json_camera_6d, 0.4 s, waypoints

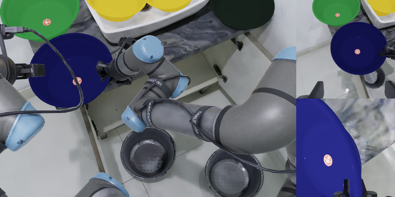R -147 -67 1199, -48 22 85, 84 40 37, 16. L -311 -64 831, -3 -8 100, 100 -6 2, 87. Camera 1160, 0 -41 -91
{"right": {"position": [-0.147, -0.067, 1.199], "rotation": [0.263, -0.888, 0.377, 0.836, 0.405, 0.371], "gripper": 0.016}, "left": {"position": [-0.311, -0.064, 0.831], "rotation": [-0.061, -0.995, -0.081, 0.998, -0.063, 0.021], "gripper": 0.087}}

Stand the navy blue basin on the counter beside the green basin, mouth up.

{"right": {"position": [-0.145, -0.064, 1.204], "rotation": [0.263, -0.891, 0.370, 0.829, 0.405, 0.386], "gripper": 0.000}, "left": {"position": [-0.311, -0.064, 0.831], "rotation": [-0.061, -0.995, -0.081, 0.998, -0.063, 0.021], "gripper": 0.087}}
